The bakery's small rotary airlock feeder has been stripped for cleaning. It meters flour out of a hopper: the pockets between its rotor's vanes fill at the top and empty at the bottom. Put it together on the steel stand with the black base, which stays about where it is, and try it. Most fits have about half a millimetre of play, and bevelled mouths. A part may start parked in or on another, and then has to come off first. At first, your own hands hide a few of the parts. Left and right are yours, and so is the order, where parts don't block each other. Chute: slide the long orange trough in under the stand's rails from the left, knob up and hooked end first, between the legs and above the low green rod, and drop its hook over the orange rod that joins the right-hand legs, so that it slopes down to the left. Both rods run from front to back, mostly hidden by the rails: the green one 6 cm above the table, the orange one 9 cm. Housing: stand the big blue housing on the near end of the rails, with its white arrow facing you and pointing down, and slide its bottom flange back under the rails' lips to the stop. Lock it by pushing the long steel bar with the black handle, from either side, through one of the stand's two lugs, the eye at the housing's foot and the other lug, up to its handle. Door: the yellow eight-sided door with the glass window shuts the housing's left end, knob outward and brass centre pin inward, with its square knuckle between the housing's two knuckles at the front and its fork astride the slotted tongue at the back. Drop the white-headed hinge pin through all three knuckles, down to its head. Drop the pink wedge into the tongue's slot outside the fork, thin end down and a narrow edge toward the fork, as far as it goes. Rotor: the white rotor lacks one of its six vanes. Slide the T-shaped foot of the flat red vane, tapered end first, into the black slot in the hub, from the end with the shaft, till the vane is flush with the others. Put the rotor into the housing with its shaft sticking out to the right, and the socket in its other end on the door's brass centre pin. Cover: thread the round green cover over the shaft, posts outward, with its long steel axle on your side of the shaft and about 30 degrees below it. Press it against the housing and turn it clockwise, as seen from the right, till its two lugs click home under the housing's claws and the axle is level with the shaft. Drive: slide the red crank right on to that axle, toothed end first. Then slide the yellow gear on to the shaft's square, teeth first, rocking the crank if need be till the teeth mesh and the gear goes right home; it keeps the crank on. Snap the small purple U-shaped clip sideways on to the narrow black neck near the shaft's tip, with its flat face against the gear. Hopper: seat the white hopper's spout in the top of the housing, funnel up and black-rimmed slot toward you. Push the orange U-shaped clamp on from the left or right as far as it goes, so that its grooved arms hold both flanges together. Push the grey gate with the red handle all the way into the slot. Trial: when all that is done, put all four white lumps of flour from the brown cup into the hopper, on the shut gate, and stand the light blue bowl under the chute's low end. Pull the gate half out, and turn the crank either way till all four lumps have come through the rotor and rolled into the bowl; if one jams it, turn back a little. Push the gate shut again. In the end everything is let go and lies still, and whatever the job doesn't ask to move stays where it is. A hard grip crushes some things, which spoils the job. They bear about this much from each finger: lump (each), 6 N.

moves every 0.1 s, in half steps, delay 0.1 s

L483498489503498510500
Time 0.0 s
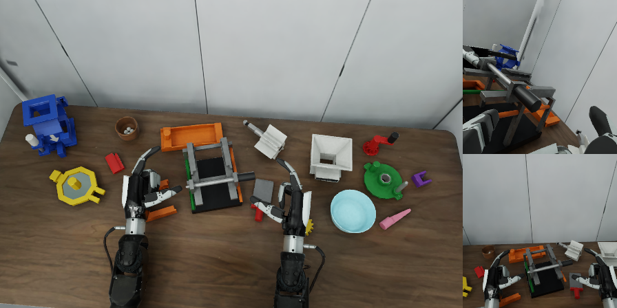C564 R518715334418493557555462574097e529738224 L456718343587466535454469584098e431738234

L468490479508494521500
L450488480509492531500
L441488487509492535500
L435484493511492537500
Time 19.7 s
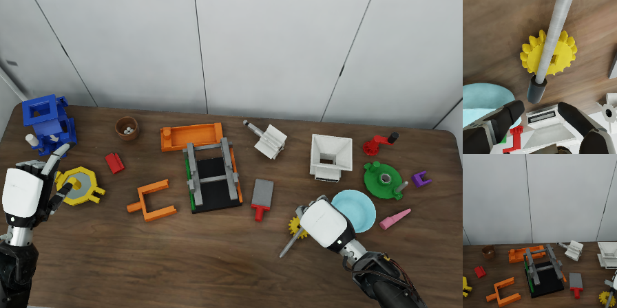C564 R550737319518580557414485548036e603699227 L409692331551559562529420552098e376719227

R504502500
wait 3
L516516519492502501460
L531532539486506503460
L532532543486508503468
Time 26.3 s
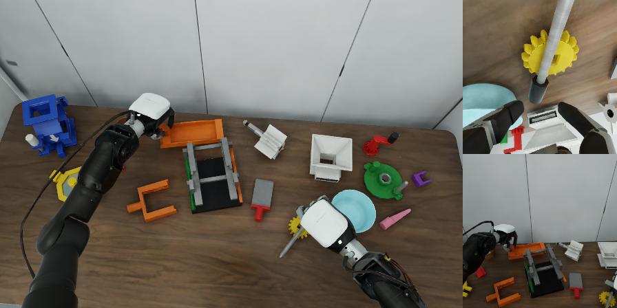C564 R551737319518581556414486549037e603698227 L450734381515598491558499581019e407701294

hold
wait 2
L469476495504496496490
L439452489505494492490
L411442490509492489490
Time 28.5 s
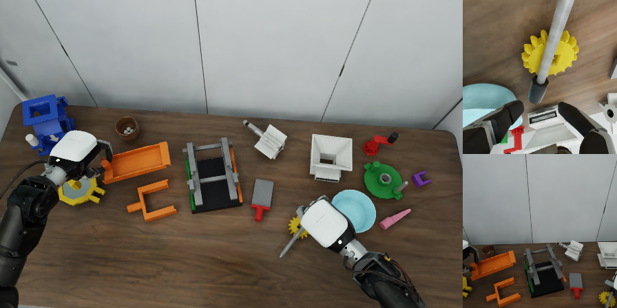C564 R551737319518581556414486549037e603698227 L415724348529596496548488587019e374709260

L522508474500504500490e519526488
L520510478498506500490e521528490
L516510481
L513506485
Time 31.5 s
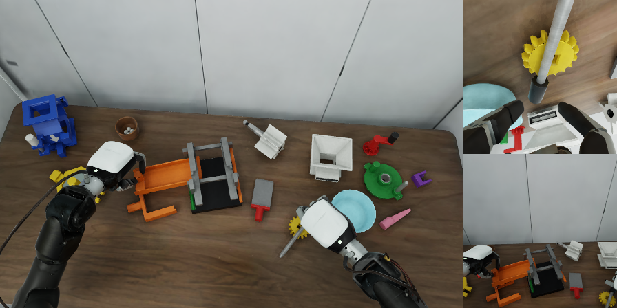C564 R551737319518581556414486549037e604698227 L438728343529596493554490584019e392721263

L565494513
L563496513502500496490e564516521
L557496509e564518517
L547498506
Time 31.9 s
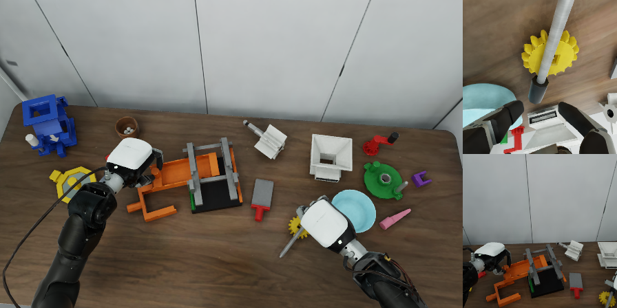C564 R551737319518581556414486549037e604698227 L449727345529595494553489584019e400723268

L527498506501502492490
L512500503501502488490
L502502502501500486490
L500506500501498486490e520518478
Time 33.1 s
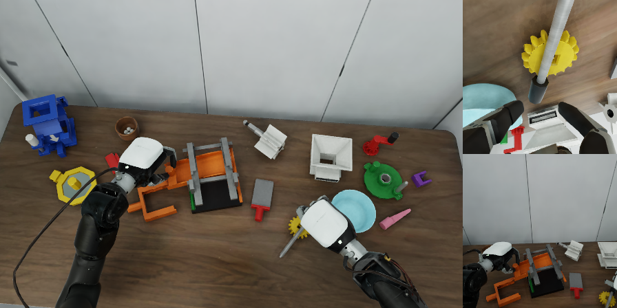C564 R551737319518581556414486549037e604698227 L457728347539592496552482583019e411727266

L520500500496502504490
L512500499495502512490
L510500497495502514490
L508502497495500514490
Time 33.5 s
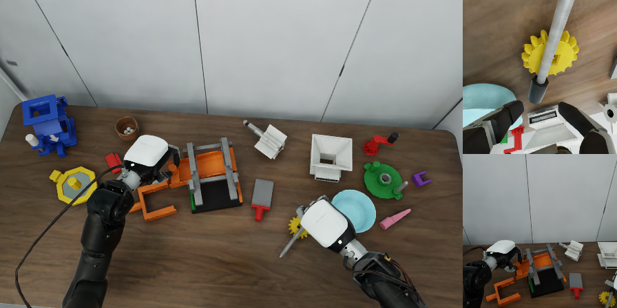C564 R551737319518581556414486549037e604698227 L459727347534594495553485583019e415727269

L504502500497500508490
L504502500
L502504498
L502506498
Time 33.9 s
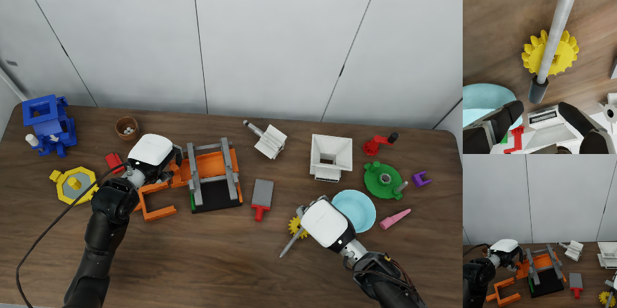C564 R551737319518581556414486549037e604698227 L460726347530595494554488583019e416726271

L502506498
L502506498
L502506498
L502504498
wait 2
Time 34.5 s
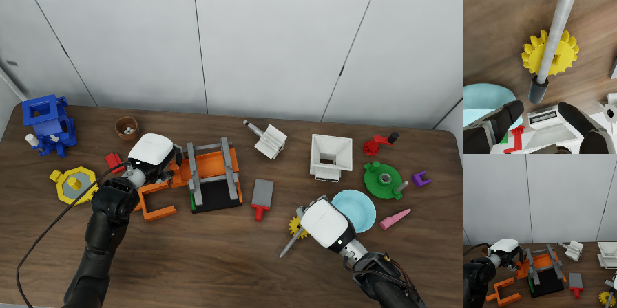C564 R551737319518581556414486549037e604698227 L460726347530595494554488584019e416726271

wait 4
L500502500500500500531
L500502500500500500531
L500502500500500500517
L498494502504500500505
L498492504
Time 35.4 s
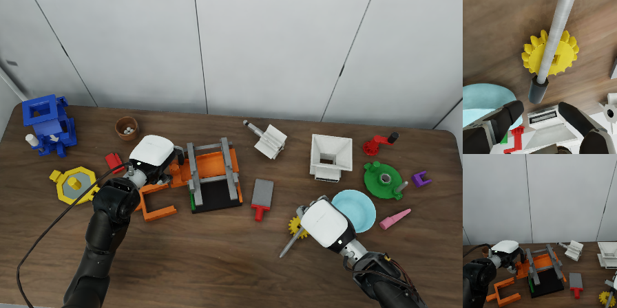C564 R551737319518581556414486549037e604698227 L460728347529595492554491584037e416726271

L500494502
L500494502
L494474503
L486454503
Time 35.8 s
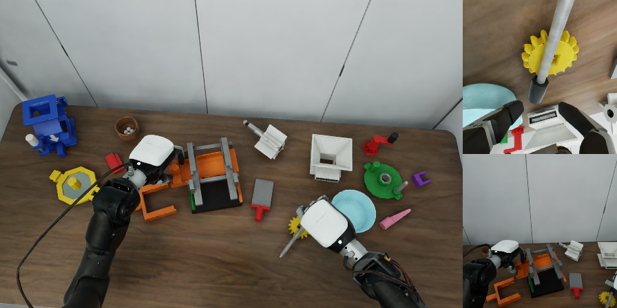C564 R551737319518581556414486549037e604698227 L460727346529595492554490583037e415725271

L481440508
L481432512
L489456509
L497478506
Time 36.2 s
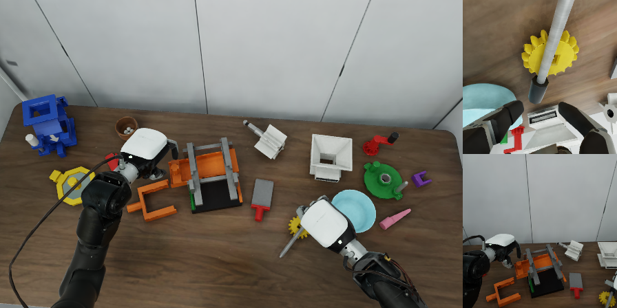C564 R551737319518581556414486549037e604698227 L457718347529596493554490583037e413722276

L500494500
hold
hold
hold
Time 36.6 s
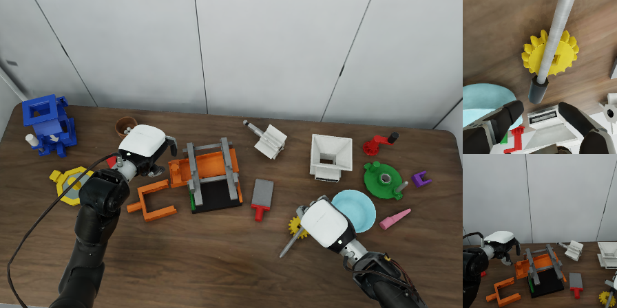C564 R551737319518581556414486549037e604698227 L457717348529596494554489583037e413721277

hold
L475496514500494500540
L448492530500488502540
L443490535500486504535
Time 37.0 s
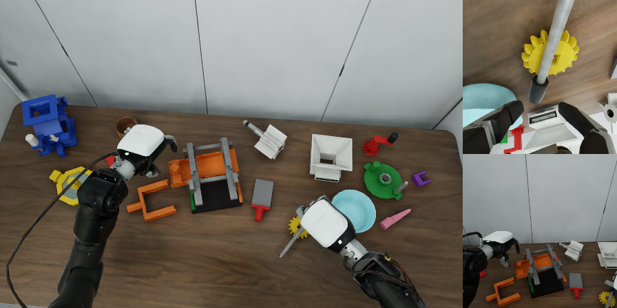C564 R551737319518581556414486549037e604698227 L454717349529596494553490584064e412720277

L445490539498488502521
L446492545498488500510
L440492551498486500500
L438492549498486500500
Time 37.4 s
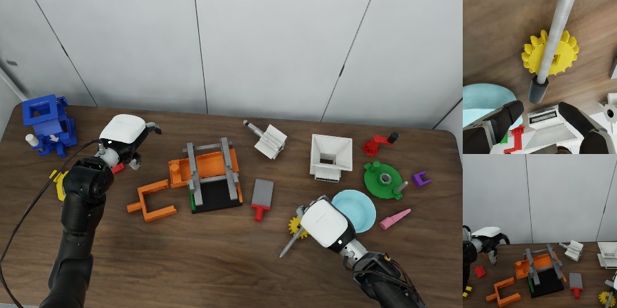C564 R551737319518581556414486549037e604698227 L443716356529596494545492589090e408717280

L440492549498486498500
L440494547496486498500
L438494545496486498500
L436492546496486496500
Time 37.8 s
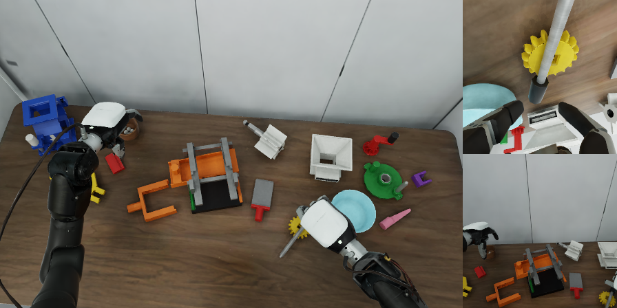C564 R551737319518581556414486549037e604698227 L431715365531595494535494593090e404712284

L435492544496484496500
L435492542496484496500
L435490540498484496500
L435490538497484494500
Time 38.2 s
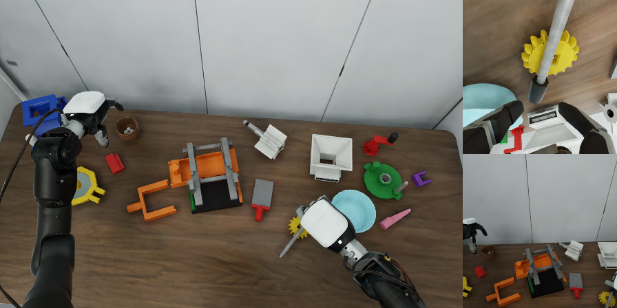C564 R551737319518581556414486549037e604698227 L419714372535594495525497597090e401707287

L433490534497484494500
L430488532496484494500
L430488532497484494500
L430484528497484492500
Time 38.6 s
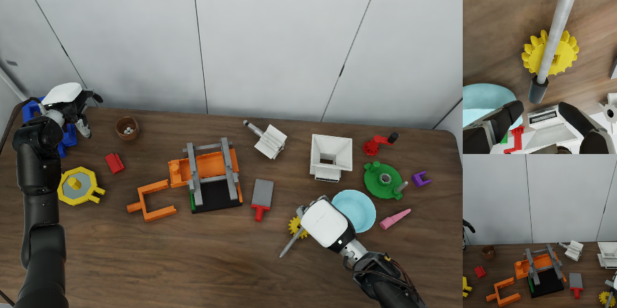C564 R551737319518581556414486549038e604698227 L406713379539592496513499599090e397701290

L430484524497484492500
L430484524499482492500
L427482520499482492500
L429484518499482490500
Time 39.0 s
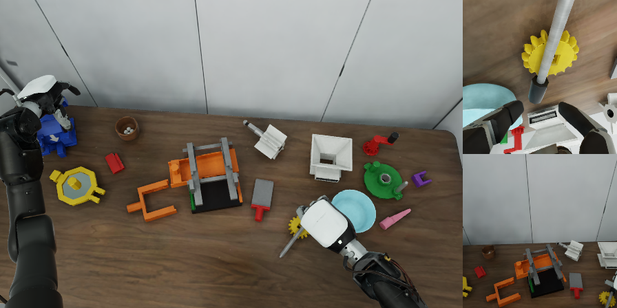C564 R551737319518581556414486549038e604698227 L392711383545589500501500600091e394694293

L429484516499482490500
L429486510499482488500
L432490508501482488500
L440492505501482488500
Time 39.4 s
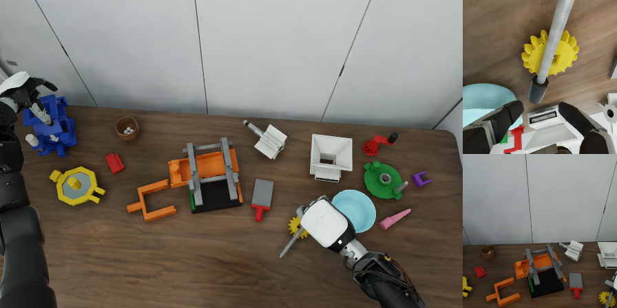C564 R551737319518581556414486549038e604698227 L378709385551586505488502599091e390687294

L460496503499488492500
L470498501499490494500
L474500500501490494500
L474502500501490494500
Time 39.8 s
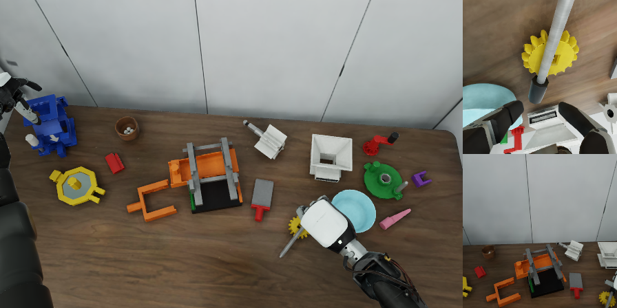C564 R551737319518581556414486549038e604698227 L370708385555583510479503598091e388683295

L478504500499492494500
L482504500499494494500
L484500499500494496500
L484500499500494498500
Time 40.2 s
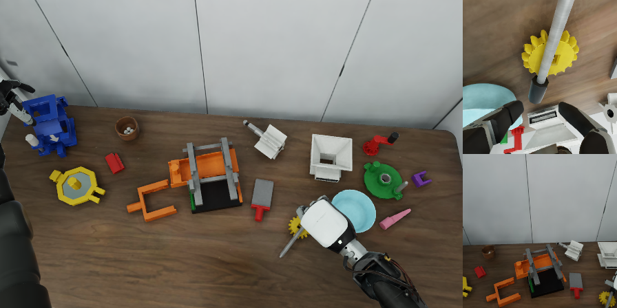C564 R551737319518581556414486549038e604698227 L366710385558581512474504597091e387681295

L484500501502494498500
L488502501502494496500
L492500501
hold
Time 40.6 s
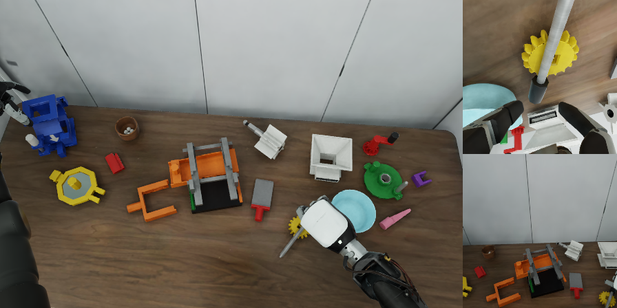C564 R551737319518581556414486549038e604698227 L363710385559579514471504596091e386680294

hold
hold
hold
hold
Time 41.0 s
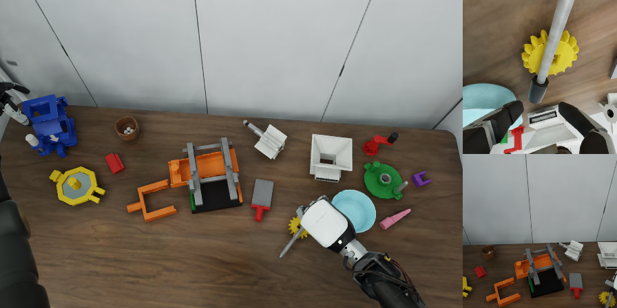C564 R551737319518581556414486549038e604698227 L363710385559579515470504595091e386680294

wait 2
L508512501
L516522503
L518528502
L522538502
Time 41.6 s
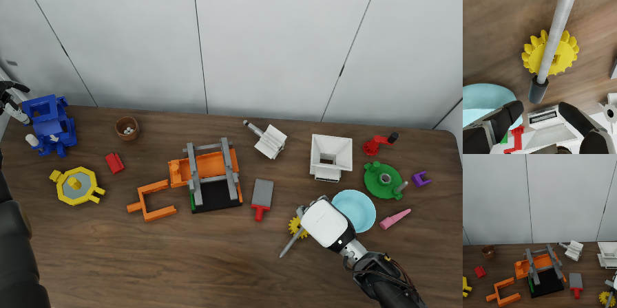C564 R551737319518581556414486549038e604698227 L364710385559579516470503595091e387681295

L518532500
L514524501
L510518501
L510518499
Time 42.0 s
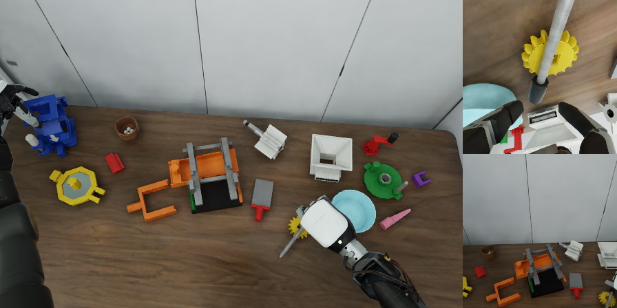C564 R551737319518581556414486549038e604698227 L367715386559579516470503595091e388684294

L506514499498500502460
L504510498498500502460
L502506498498500500460
L502506498498502500460
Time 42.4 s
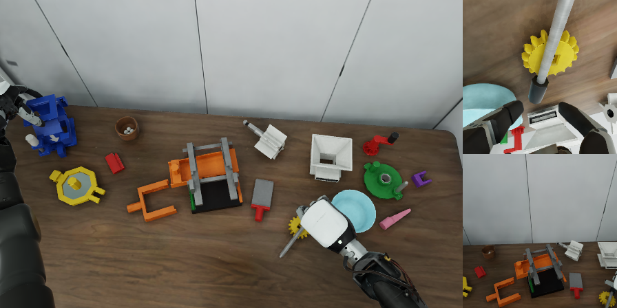C564 R551737319518581556414486549038e604698227 L368716386559579516470503595079e389685294

L502506498498502500460
L500488498
L500466498
L502452498e507486511
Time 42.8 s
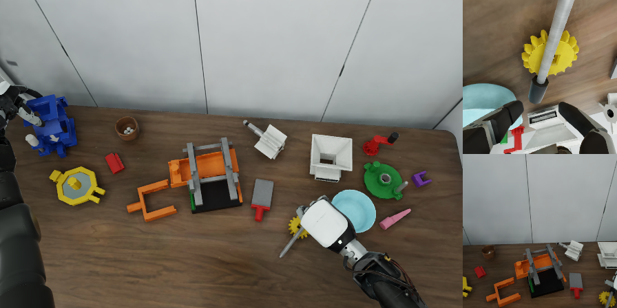C564 R551737319518581556414486549038e604698227 L368716386560579515471505595079e389685295

L500438504e509480513
L503444512508500499490
L505458514508500499490
L501474508506500499490
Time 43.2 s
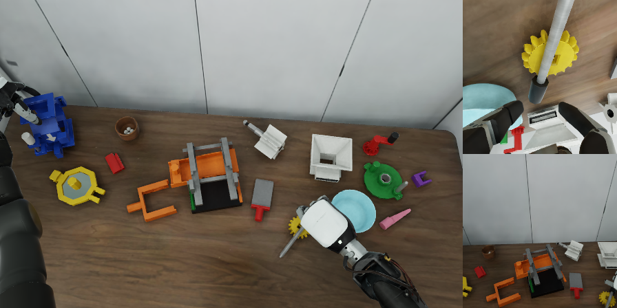C564 R551737319518581556414486549038e604698227 L369711385559580512471507595079e390683296

L498482504
L498482504
L499482506
L498486504
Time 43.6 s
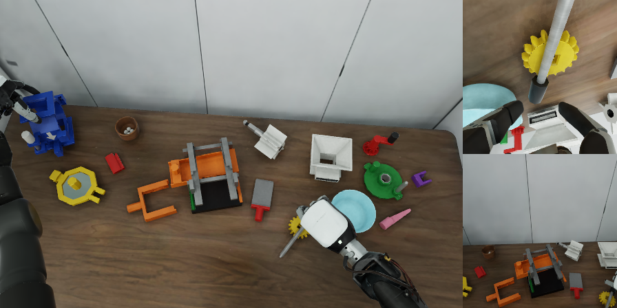C564 R551737319518581556414486549038e604698227 L369710385560579513471506596079e390682296

L498488504
L496492502
L498496502
hold
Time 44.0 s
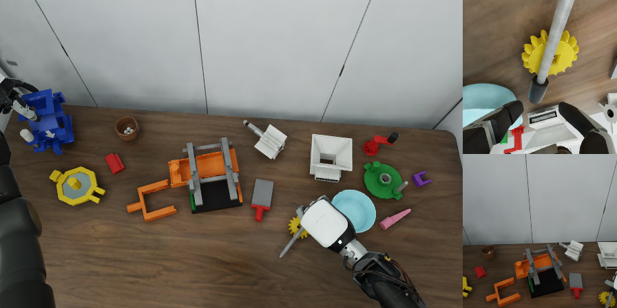C564 R551737319518581556414486549038e604698227 L369708386560579514471505596079e390682296

hold
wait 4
L523466490506504503490
L544434480510510505490
L561438487513510507490
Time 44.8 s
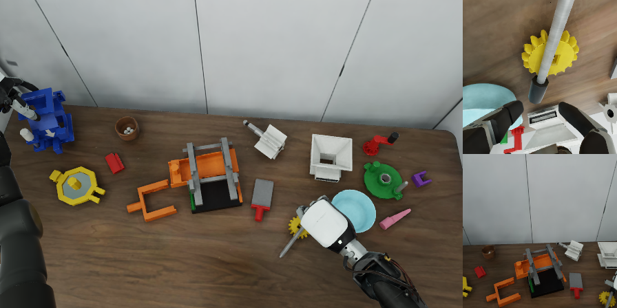C564 R551737319518581556414486549038e604698227 L371704385560579514473503596079e391684296

L566458492511506507490
L568478494506506505490
L576494496502506504490e557532511
L578502497502502502490e569534514
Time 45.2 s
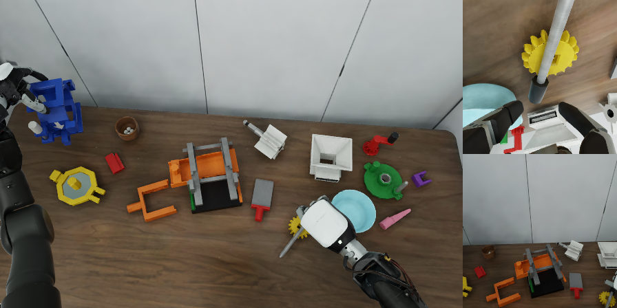C564 R551737319518581556414486549038e604698227 L383695383557580518477495597079e395689296

L586500499504504498490
L586500501
L578508497502500500490
L576510498e577524508
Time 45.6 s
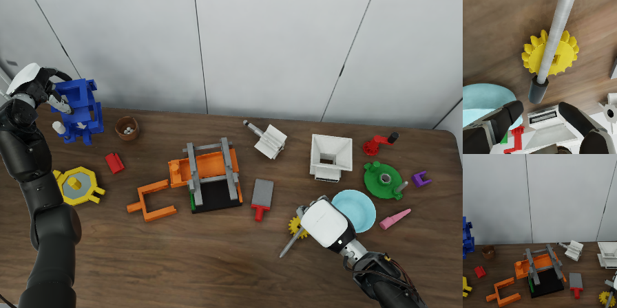C564 R551737319518581556414486549038e604698227 L398695383557580518478493597079e407695298

L580512497e587520509
L590506498501504494490
L592498498504504496490
L584498499
